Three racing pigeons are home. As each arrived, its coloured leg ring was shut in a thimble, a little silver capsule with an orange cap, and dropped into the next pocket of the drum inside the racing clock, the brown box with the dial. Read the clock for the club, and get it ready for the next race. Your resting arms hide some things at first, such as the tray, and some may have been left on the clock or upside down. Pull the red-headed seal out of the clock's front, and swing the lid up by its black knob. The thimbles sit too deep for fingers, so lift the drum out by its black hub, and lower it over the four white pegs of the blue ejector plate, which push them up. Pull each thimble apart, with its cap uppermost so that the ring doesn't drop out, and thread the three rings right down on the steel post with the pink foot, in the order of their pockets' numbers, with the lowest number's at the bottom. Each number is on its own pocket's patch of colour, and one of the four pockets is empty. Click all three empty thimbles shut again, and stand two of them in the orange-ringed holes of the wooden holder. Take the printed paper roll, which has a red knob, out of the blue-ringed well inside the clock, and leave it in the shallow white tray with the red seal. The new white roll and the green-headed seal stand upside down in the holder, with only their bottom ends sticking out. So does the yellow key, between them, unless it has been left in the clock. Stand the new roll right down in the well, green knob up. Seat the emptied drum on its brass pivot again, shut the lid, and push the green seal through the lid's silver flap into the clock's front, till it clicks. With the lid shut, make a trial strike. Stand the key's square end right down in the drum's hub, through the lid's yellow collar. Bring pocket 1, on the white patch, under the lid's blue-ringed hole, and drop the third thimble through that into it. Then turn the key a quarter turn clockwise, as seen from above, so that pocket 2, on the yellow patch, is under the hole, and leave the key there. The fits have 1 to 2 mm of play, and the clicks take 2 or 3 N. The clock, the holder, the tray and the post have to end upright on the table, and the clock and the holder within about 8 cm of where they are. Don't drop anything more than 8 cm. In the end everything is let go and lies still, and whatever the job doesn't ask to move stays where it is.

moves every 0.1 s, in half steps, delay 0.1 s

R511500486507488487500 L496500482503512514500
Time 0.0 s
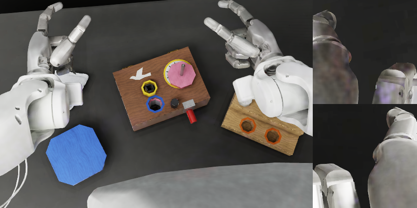C574 R531670344407507537467438429096e613613259 L459673346572508569438552558097e414612240

R523500472516474476500 L492498463505526528500
R534496466522468468500 L484496452507534538500
R537496461524464462500 L482496445508538543500
R540496461524462459500 L478496443509538544500
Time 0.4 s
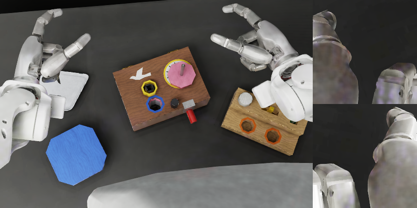C574 R536670337405524517473456415096e618608257 L457673336582525552443534575097e409607237

R541496459524460459500 L479496442509540547500
R541494459526460461500 L482496442509540547500e469460469
R540494458526460461500 L482494442508540545500e472464466
R540494458526460461500 L481496440508540545500
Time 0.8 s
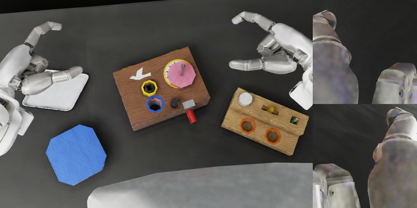C574 R545670327415552495493479402096e624598254 L454673323581552527462510592097e403597231

R539494459526462461500 L481494443509540547500
R539496459526462461500 L481494443509540547500
R540496458524460459500 L481494443509540547500
R539494459523460461500 L482494442508540545500
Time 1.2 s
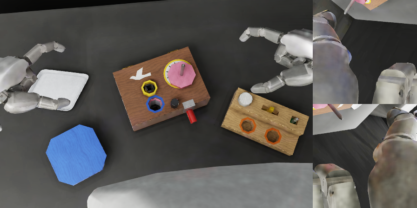C574 R554670316443580484524498403096e629590249 L450673307559581506497494600097e398588224

R539494459526460461500 L484494443509540544500
R539496457526460461500 L484494443511540545500
R537496458526462461500 L484494443509540547500
R536496459524462462500 L484494446508540545500
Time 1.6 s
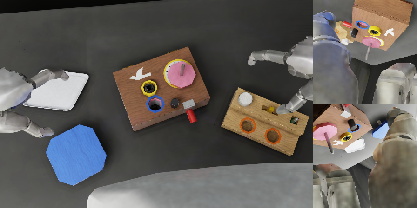C574 R561670307471595487550504414096e633586243 L447672295531595498528493596097e395583217

R537496461524462462500 L484494446509540544500
R533496465520466466500 L486496452508534537500
R529496469517472472500 L491496459507528533500
R514498483510486485500 L495496477504516518500
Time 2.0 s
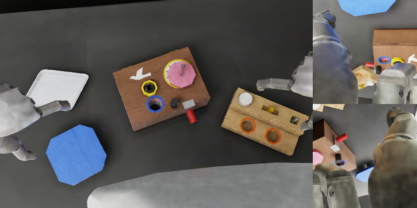C574 R568669298499600499572500431096e636584237 L445672284501600499554500584097e394581210

R503498497 L497496497
hold
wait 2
R476502496490512504495
R452506491480526508495
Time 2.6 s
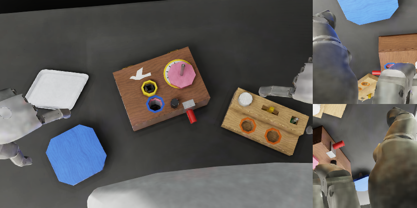C574 R565669298498600495567498426093e635584238 L444671284499600500555500583097e393581208

R428510484472534511491
R413510479465542512493
R408512478463544514490
R408514478463544514492
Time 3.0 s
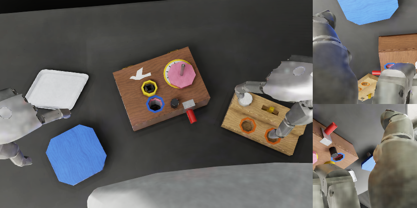C574 R549671294484596475544484412079e630585247 L444671284499600500555500583097e393581208

R407512479463544514489
R407512479463544514493
R408514478463544514490
R408514478463544514492
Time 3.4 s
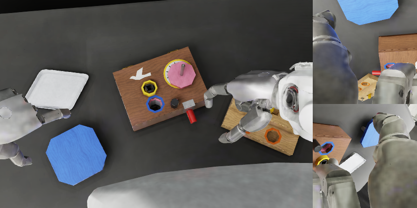C574 R529673290462583459515462409063e622590258 L444671284499600500555500583097e393581208

R408512478463544514490
R408512478463544514493
R408514478463544514490
R408514478463544514492e439528538
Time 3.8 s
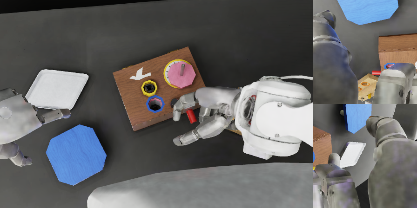C574 R508675286439565455490437423047e612597266 L444671284499600500555500583097e393581208

R407512476463544514489e435526536
R407508479465544512493
R410524476463544514491
R408538475463544514493
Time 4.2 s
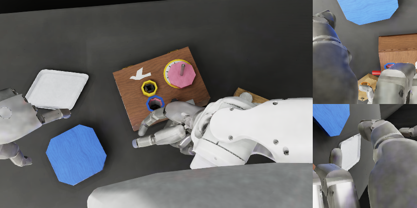C574 R489679282418546465475417450031e599608270 L444671284499600500555500583097e393581208

R430574479470534510495e431568498
R451606484479524507500e435566488
R470592490489514506500
R483574489493508504500
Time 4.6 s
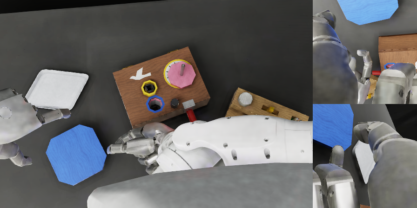C574 R477699279409535476472409470026e586623268 L444671284499600500555500583097e393581208

R492560494496504501500
R496552496
R499550499
R499550496
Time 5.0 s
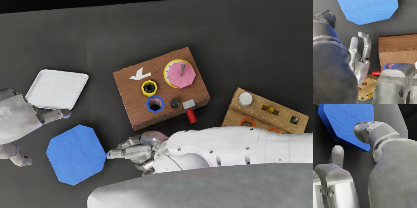C574 R476709279409535477472408472026e582629265 L444671284499600500555500583097e393581208

R499528496
R497506497
hold
hold
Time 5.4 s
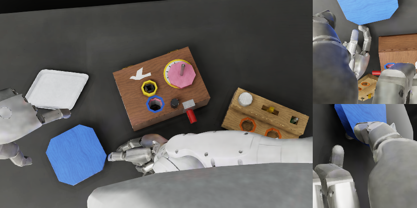C574 R476713279409534477472408472026e579631263 L444671284499600500555500583097e393581208

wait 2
R489502497
R476506496
R473504493
R476502493500502500500
R473502493
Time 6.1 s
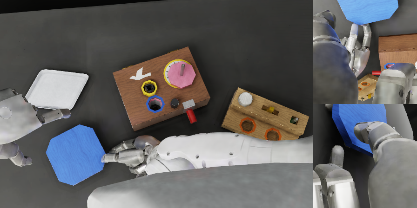C574 R471714278409535477472408471026e576632263 L444671284499600500555500583097e393581208

R466500491
R480498494
R494500497
R500502500500500500476
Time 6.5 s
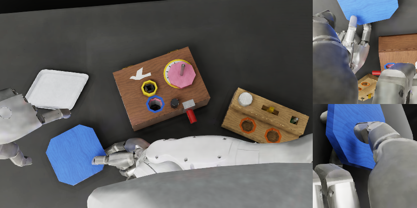C574 R467714277409534477472408471026e572633262 L444671284499600500555500583097e393581208

R501500499500500500476
R501500501500500500491
R501502501500500500491
R501502501500502500491
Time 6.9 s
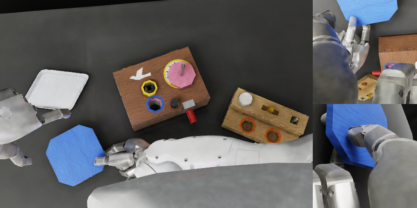C574 R467714276409534477473408471011e572633262 L444671284499600500555500583097e393581208

hold
hold
hold
hold
R503484500
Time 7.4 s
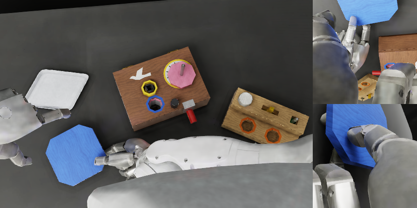C574 R467713276409534478473408472011e573633263 L444671284499600500555500583097e393581208

R501468501
R499460501
R500458500500498500494
R499456501500498500494
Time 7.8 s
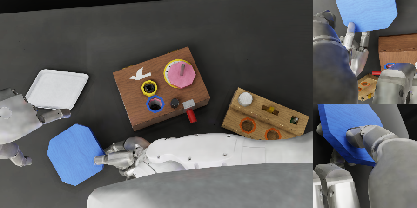C574 R467705276409535477472408472008e576630265 L444671284499600500555500583097e393581208

R499452501500500500494
R500472500
R500492503
R499498499
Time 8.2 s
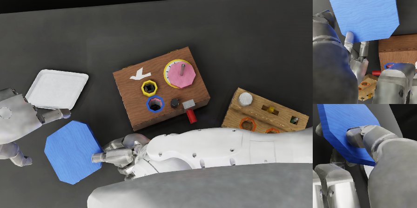C574 R467700277409535478472408472008e577628267 L444671284499600500555500583097e394581210

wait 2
L513504510487490493494
L525508520475480488494
L539512529465474487489
L548514534456468484491
